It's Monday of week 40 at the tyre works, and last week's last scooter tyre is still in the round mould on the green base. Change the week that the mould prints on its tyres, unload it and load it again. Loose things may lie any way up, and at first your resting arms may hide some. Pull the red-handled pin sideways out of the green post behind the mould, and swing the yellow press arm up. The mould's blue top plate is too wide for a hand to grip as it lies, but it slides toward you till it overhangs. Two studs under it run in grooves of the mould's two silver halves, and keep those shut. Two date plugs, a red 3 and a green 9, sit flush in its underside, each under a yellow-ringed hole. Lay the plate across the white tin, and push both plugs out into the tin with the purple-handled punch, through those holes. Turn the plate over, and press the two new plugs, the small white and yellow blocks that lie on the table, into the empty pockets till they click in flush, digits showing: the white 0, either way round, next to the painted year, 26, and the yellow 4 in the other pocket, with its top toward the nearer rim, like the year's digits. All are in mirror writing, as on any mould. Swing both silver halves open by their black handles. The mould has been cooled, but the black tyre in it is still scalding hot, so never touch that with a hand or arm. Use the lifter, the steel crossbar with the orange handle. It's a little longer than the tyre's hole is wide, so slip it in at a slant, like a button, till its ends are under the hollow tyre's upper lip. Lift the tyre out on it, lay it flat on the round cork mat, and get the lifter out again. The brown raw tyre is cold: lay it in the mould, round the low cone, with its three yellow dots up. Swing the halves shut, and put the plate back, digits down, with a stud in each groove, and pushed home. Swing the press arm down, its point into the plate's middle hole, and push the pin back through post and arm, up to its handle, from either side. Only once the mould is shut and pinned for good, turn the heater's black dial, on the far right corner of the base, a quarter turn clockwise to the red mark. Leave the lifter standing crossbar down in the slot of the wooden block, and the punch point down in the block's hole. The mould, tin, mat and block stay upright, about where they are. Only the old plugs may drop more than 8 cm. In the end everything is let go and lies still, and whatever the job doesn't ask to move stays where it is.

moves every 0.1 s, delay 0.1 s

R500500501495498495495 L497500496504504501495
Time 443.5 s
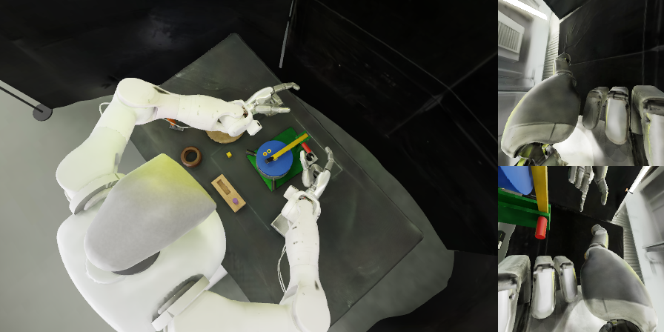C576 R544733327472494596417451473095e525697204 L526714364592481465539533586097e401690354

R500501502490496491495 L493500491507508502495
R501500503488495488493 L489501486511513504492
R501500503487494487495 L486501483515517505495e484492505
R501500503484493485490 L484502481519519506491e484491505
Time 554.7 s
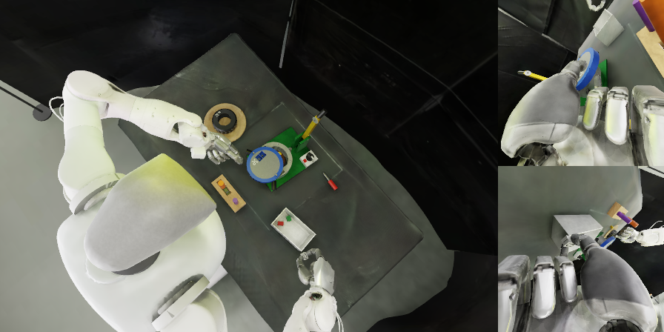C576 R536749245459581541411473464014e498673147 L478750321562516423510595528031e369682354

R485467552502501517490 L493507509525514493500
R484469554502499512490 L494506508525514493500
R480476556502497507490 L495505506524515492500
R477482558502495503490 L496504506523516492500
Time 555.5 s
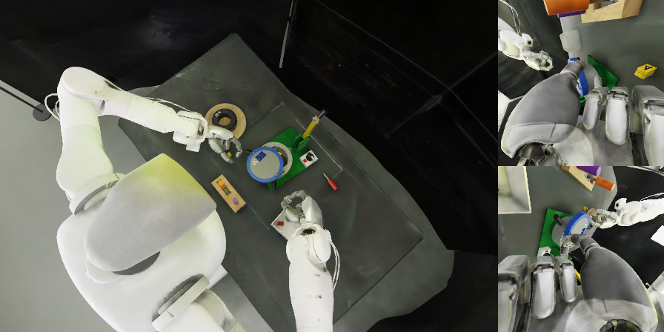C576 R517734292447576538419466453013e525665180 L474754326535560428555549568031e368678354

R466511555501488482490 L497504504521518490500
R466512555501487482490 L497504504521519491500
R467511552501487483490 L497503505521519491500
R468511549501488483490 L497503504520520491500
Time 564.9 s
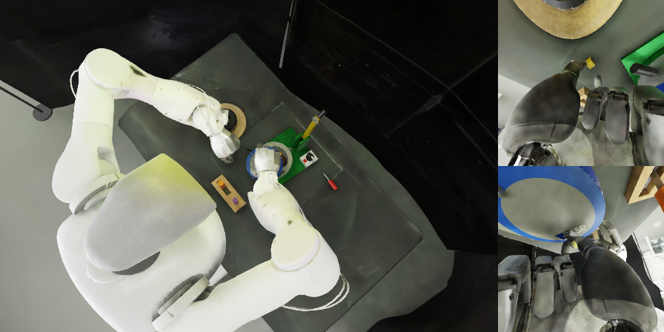C576 R494747329486592536451525416000e519648243 L467764335519597517559503419031e392663359

hold
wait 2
R500502500
R500504500
R500504500
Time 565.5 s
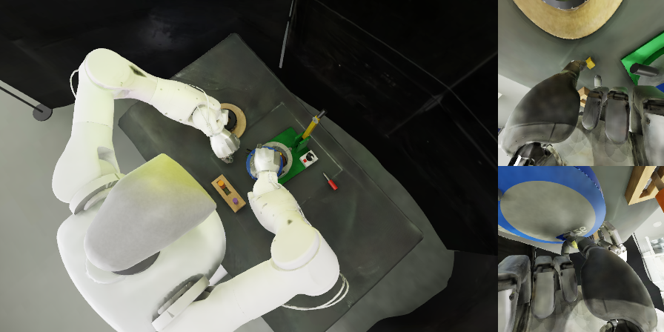C576 R494748329486592536451525416000e519648243 L467764335519597517559503419031e392663359

R500503500
R500503500
R500504500
R500496500
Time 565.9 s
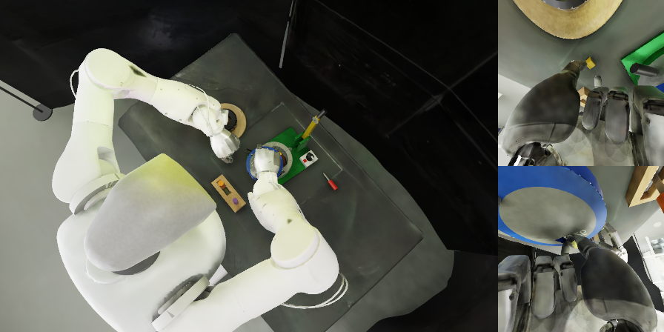C576 R494749329486592536451525416000e519649243 L467764335519597517559503419031e392663359

R500489500
R501486500e503494491
R500488500e503494492
R501488500
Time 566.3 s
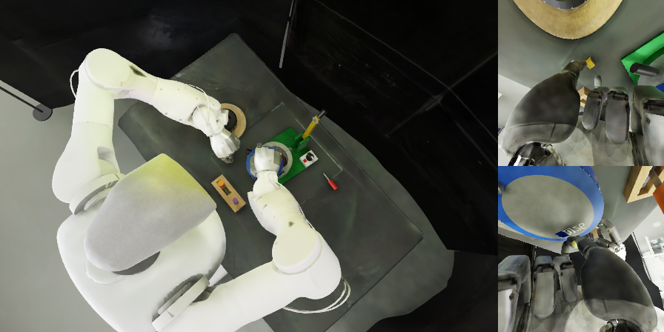C576 R494745329486592536451525416000e519647241 L467764335519597517559503419031e392663359

R500493500
R500498500
hold
hold
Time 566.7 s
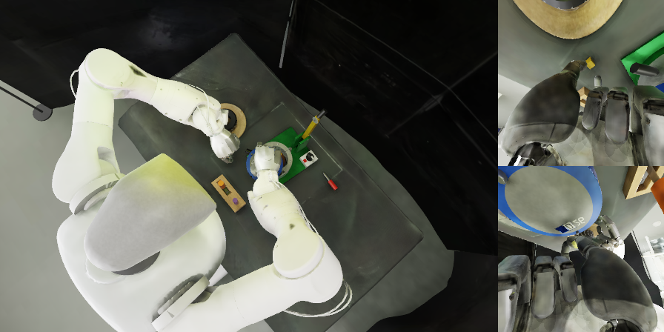C576 R494743329486592536451525416000e520645240 L467764335519597517559503419031e393663359

L500507500
L500515500500502500500
L500519499500503500495e524495498
L500519499500503500495e528494497
L500515499
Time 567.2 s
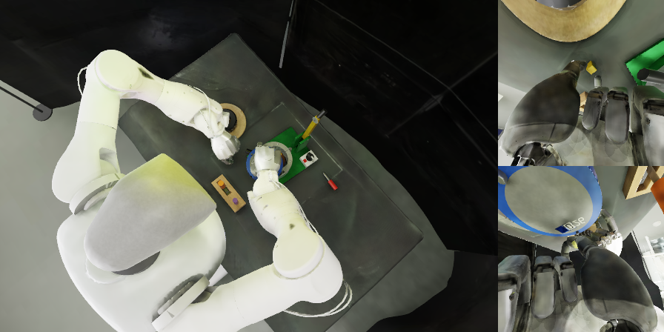C576 R494743329486592536451525416000e520645240 L467771335520597516557502418028e399663358

L501512499500502500500
L499508499500502500488e515496497
L498504498500501500488e515491496
hold
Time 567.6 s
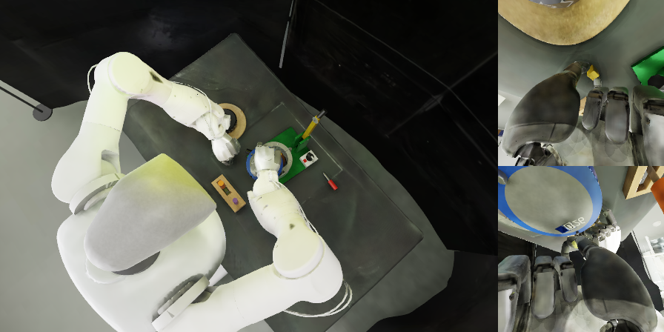C576 R494743329486592536451525416000e520645240 L466774334520597516555502417015e405662357

hold
L500501499500500500485
L500501499500500500485
L499500500500500500489
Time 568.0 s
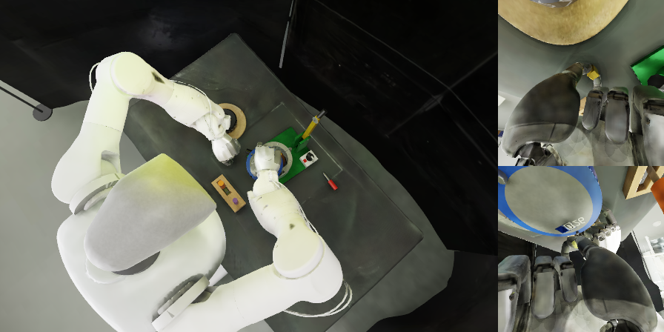C576 R494743329486592536451525416000e520645240 L467774334520597516555502417014e406660357

L499500500500500500489
L499501500500500500489
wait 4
L499492500499498500490
L498483499497496501490
L495488499492489502490
L492496498487483502490e493497501
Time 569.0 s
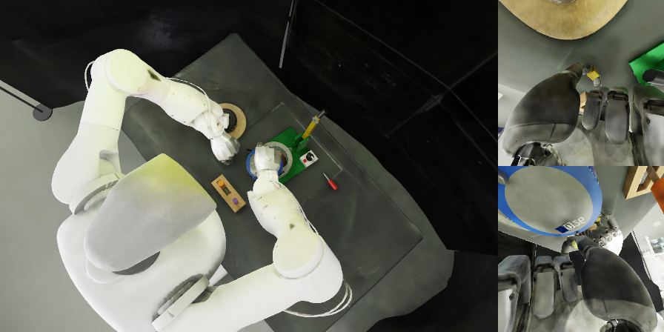C576 R494743329486592536451525416000e520645240 L466770333518598512562498422014e403659357

L490499496484480502490e491500502
L492499497484478502490
L490500497483477502490
L489500496482477502490
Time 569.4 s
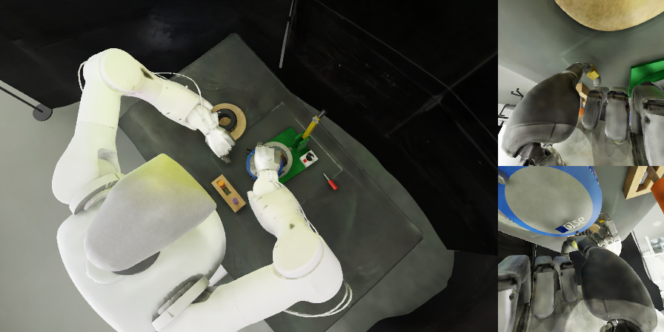C576 R494743329486592536451525416000e520645240 L462769332514599492584484448014e397661358

L489500496482477503490
L489500496482477503490
L489500495482476502490
L489500495482476502490
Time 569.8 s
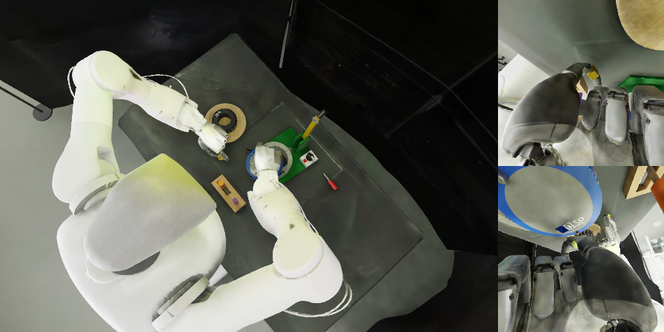C576 R494743329486592536451525416000e520645240 L458769330517594471597478486014e387665359

L489500496481476502490
L489500496481477502490e470515496
L489500496482477503490e470514495
L488501497482477503490
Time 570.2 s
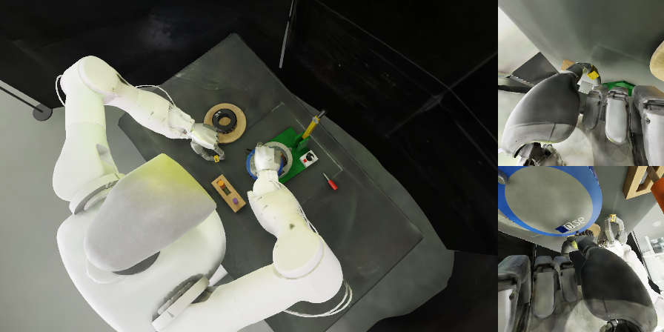C576 R494743329486592536451525416000e520645240 L454769328528584454595483526014e376670357

L490501497484479502490
L491500496486482502490
L492500497488485502490
L493501498490486501490
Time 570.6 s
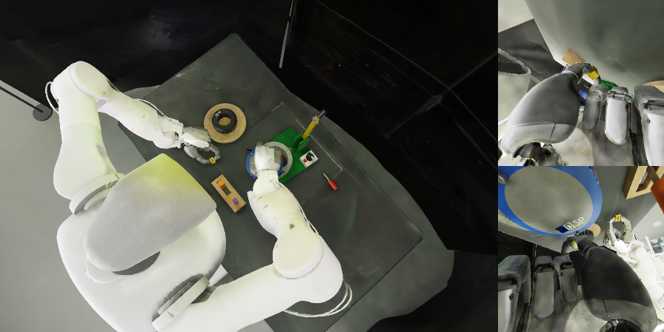C576 R494743329486592536451525416000e520645240 L450769327539574446584495554014e369674356

L496504498493490501490
L497508499495494501490
L499510500498498500490e498511498
L499511499e499512498
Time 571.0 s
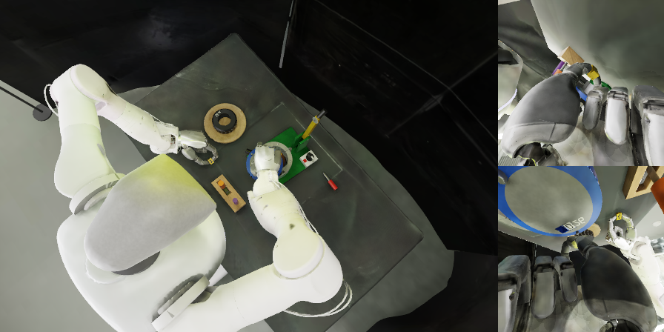C576 R494743329486592536451525416000e520645240 L450771327545570445578499563014e368676355

L498508499
hold
L499500501499500500514
L498500501499500500509
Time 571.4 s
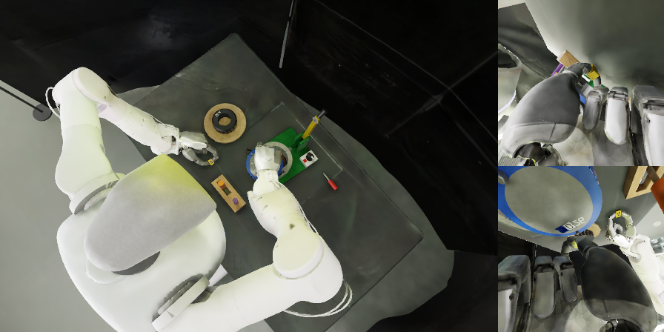C576 R494743329486592536451525416000e520645240 L449773327544570445578500563014e368678354

L498501501500500500513
L498501501500500500506
hold
Le495502498
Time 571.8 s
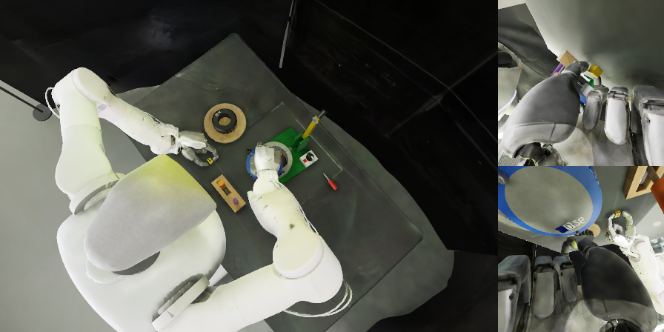C576 R494743329486592536451525416000e520645240 L448773327545570445578500563024e367678354

Le495502498
hold
hold
hold
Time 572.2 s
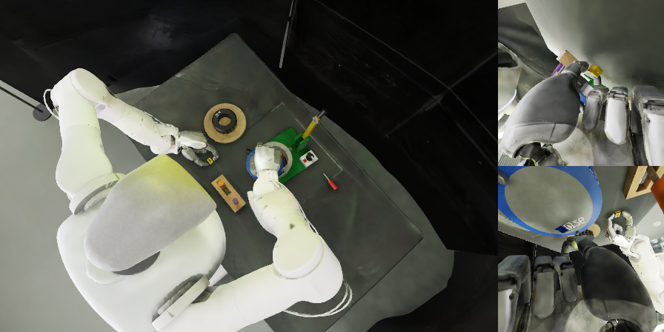C576 R494743329486592536451525416000e520645240 L448773327545570444578500563024e365677353

L499489500501500501500
L500477500502500502500
L501479501510500508500
L501487501517500514500
L502490502516500513506
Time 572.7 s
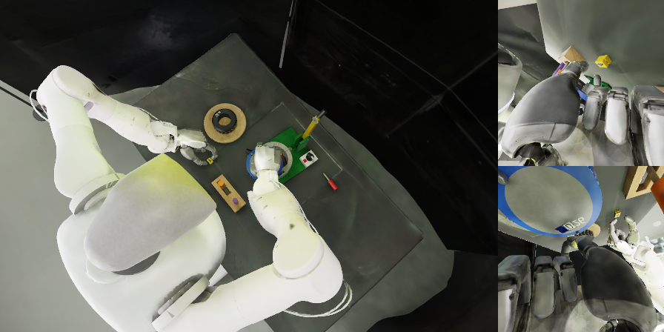C576 R494743329486592536451525416000e520645240 L448766327535582455578501562024e359672352

L501492501514500511506
L501495501511500508500
L501497500507500506500
L500498500503500503500
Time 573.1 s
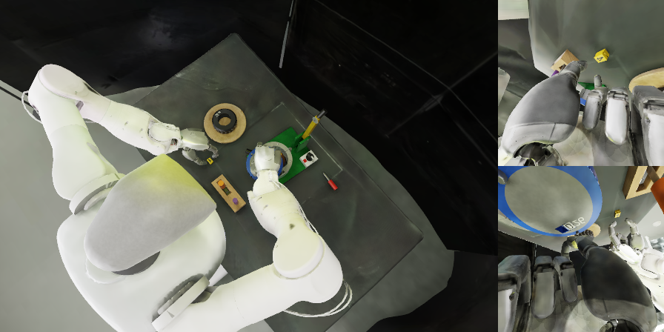C576 R494743329486592536451525416000e520645240 L449764327523592469578502563029e356670350

hold
hold
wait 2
L500507500
L500515501
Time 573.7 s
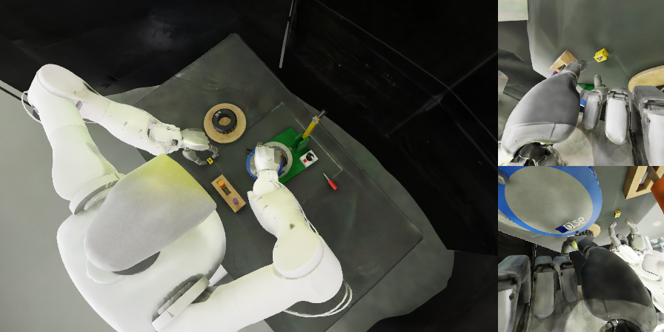C576 R494743329486592536451525416000e520645240 L449765327523593470578501563029e357670351

L499518501
L499519500
L499516500500501500495
L499512500500501500495
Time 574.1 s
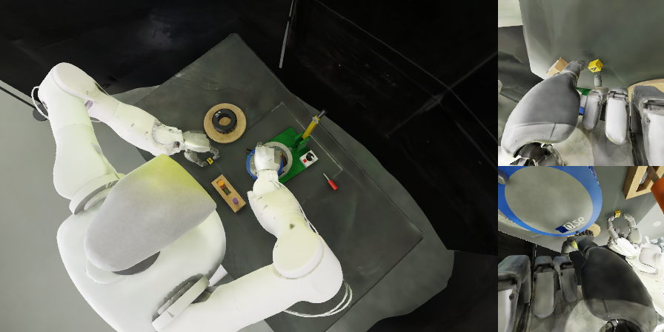C576 R494743329486592536451525416000e520645240 L448772328522593470579501562029e363672353

L501507499500500500488
L503503498500500500490
L502501499
hold
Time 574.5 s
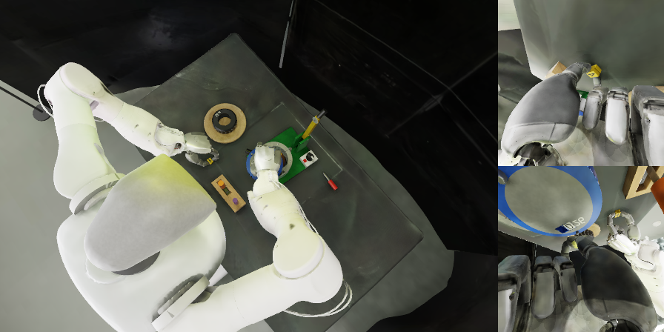C576 R494743329486592536451525416000e520645240 L449774327522593470579501561015e365673354

L500500500500499500486
L500500500500499500486
L500500500500500500489
L500500501500500500489
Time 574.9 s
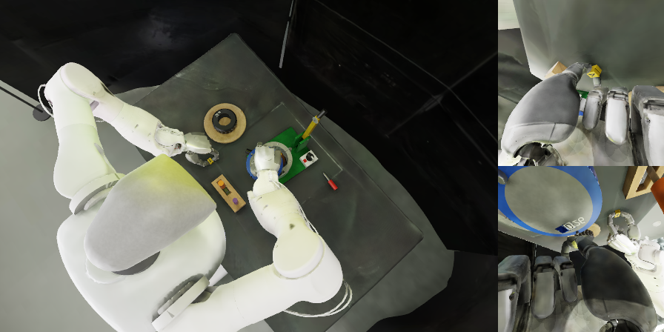C576 R494743329486592536451525416000e520645239 L449774327523593470579501562014e364672354

L500500500500500500489
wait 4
R499495495499502503514 L500490500
R497490489498504506505 L500479500
R495492479497507513500 L512469503499500504490
R494496470495510519500 L523463503499500508490
R494498466493513523508 L536461504499500511490
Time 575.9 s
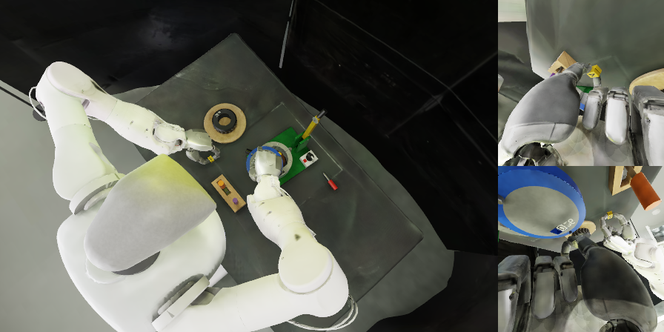C576 R492740320472590533440511421001e524645230 L453762328516594469578507562014e364669354

R492498466493514525508 L544462505498500514490
R492499469494514526507 L548462503499500512490
R493499472494514526505 L549464502499499511490
R494500475494514526505 L552471500500496504490
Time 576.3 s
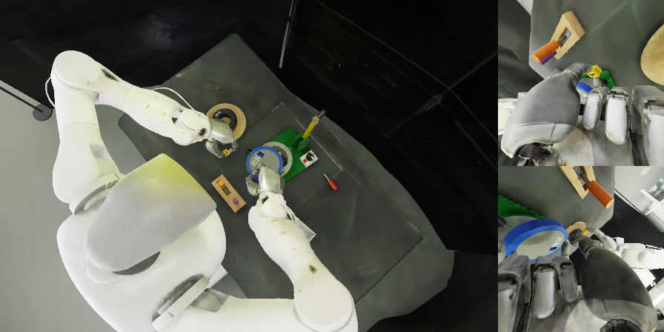C576 R489739307446577533427477436007e529651213 L473747329498594466574524563014e378663357

R494501478495515526500 L555476498502493497490
R496501481495515526506 L550488495503490490490
R497501483495515525505 L545497493504488483490e538494498
R498502486495516525506 L534505495504490484490e542482494
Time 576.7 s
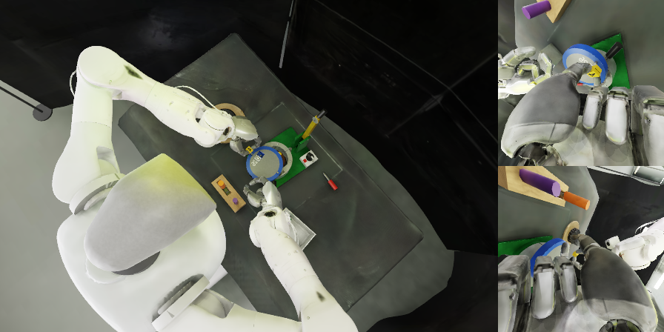C576 R487739298429556542430444455013e530659199 L494741328517594471567510574014e396660358

R499504488495516525500 L526508496504492488490
R501505490496517525506 L513511497502496494490
R502505493496517525500 L503513499
R504507496496517524506 L501508500e514491494
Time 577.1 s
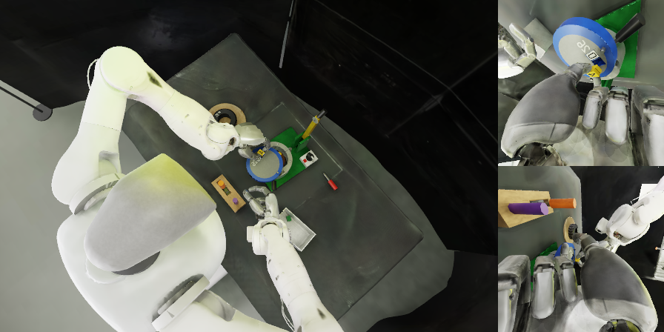C576 R488741294425530558448418475020e529666190 L501745327528593476562501578014e408655355

R506508498496518523500 L501502500e515484493
R508510501496519523506 L501498500
R509512504496520522500
R511515508496520520506 Le510488494
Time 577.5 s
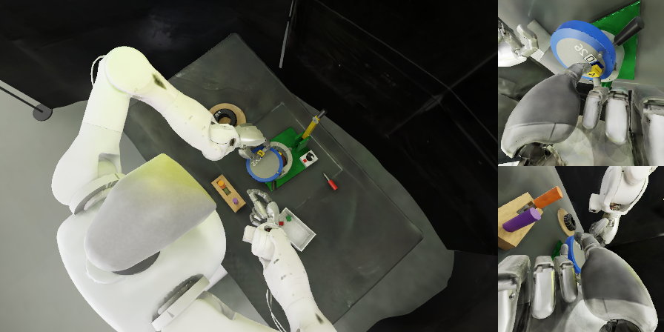C576 R491745295437510577475404492026e528673188 L501746327528593476562501578014e412651353

R512518511496519519500 Le513485492
R510517513497517516500 L502499500
R508514514497514512500
R504509519498508507500 Le510489493
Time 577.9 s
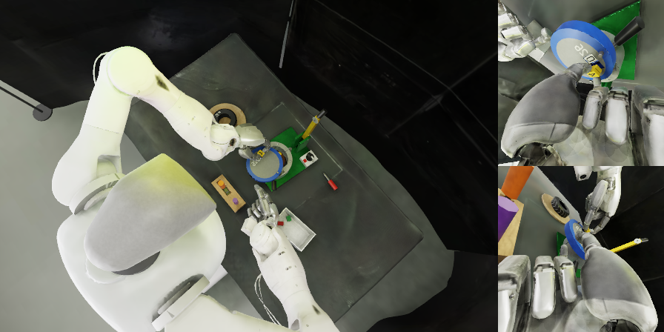C576 R497752300458501591497400500030e528680192 L501746327528593476562501578014e415648351

R501504524499503503500 Le512486491
R499501521
R498500517
R499501508
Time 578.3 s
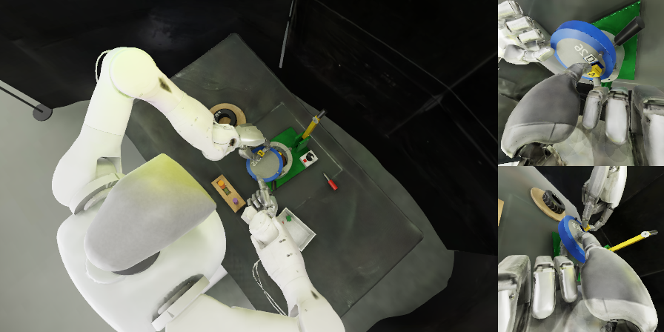C576 R497753309461501592500400501030e529683198 L501746327528593476562501578014e418645349

R499501502 Le505495496
Le505495496
hold
hold
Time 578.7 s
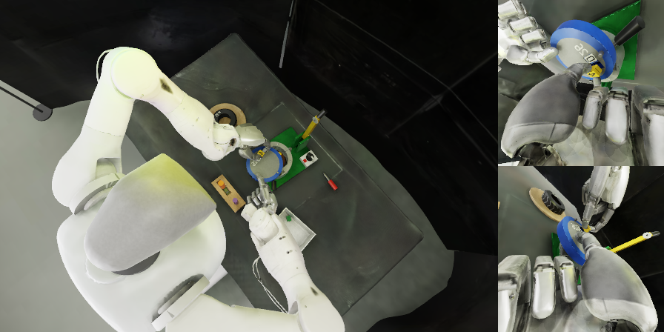C576 R497753309461501592500400501030e529683200 L501746327529593476562501578014e419644349

hold
L500501500
L499502501500499501490
L499503500
L500503500e509494493
L500503500e510493492
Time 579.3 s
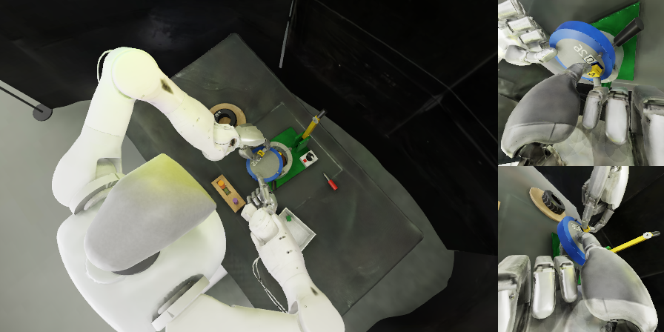C576 R497753309461501592500400501030e529683200 L501747327528593476561502579014e420644348

L500502500
L500503500
L500502500
hold
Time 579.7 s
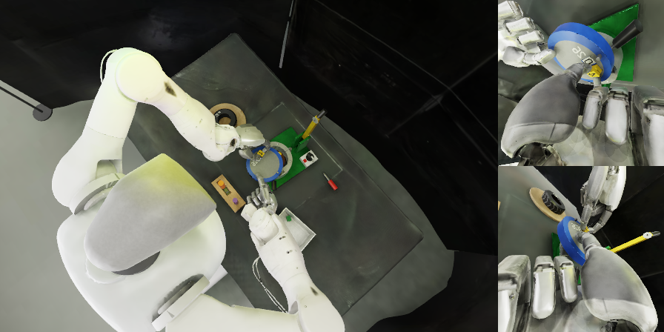C576 R497753309461501592500400501030e529683200 L501748327528593476561502579014e422643347

L499500500499500500514
L498500500499500500508
L498500500500500500510e506494494
L498500501e507492493
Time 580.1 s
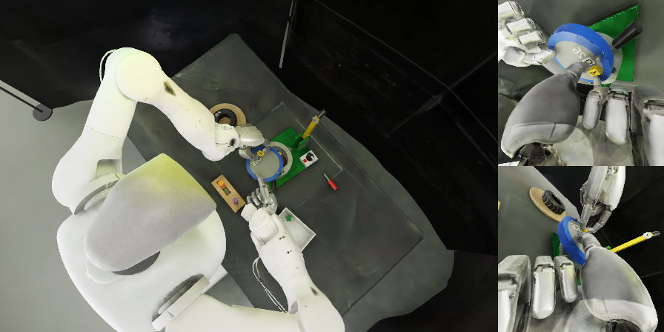C576 R497753309461501592500400501030e529683200 L500748328528593476561502579019e422643346

hold
hold
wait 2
L500494499
L501488499501502500500
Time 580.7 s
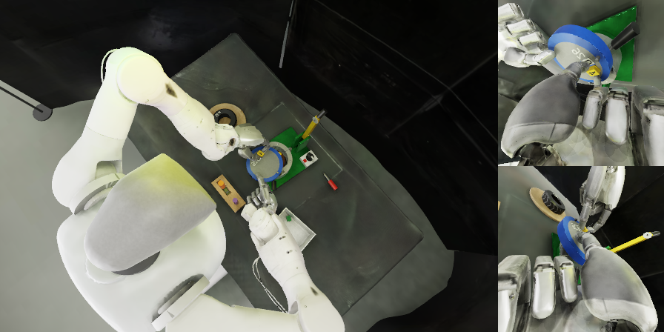C576 R497753309461501592500400501030e529683200 L500747328528593476561502579021e423641345

L501490501
L501495500503506496494
L502498500506511494494
L502499500506511494490
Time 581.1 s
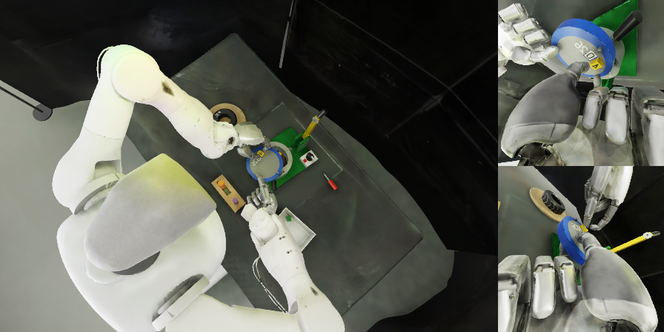C576 R497753309461501592500400501030e529683200 L501744328531593478568495573017e422639344

L502499500505509495493
L502499499504508496500
L502499499504508496500
L502499500505509495500
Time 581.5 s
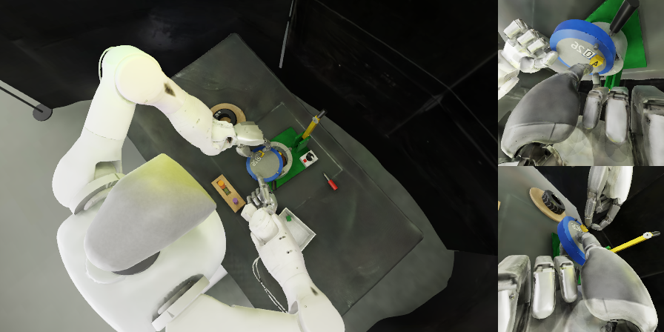C576 R497753309461501592500400501030e529683200 L502743327534592480576485563008e423639344

L503499500506510494500e494508507
L502499500504508495492e491509509
L500500501502505497492
L501504500502503499500
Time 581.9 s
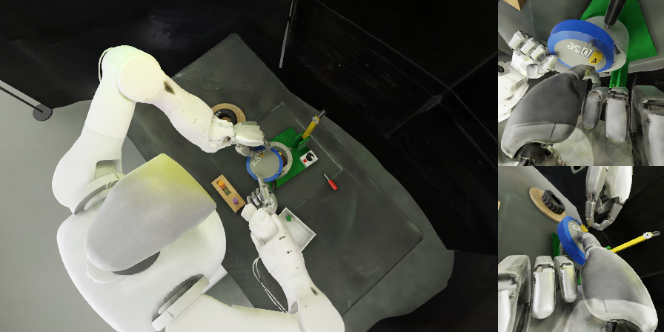C576 R497753309461501592500400501030e529683200 L502743327539590481582476552000e422642346

L500509500
L500509500e492515510
L500507500e488516512
L499506502
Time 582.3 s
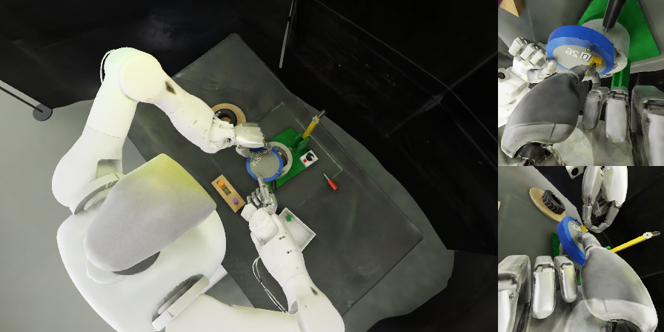C576 R497753309461501592500400501030e529683200 L503746327539590482582475551000e421645348

L500506500
L500506500
L500504500e493510506
L500504501e490511508
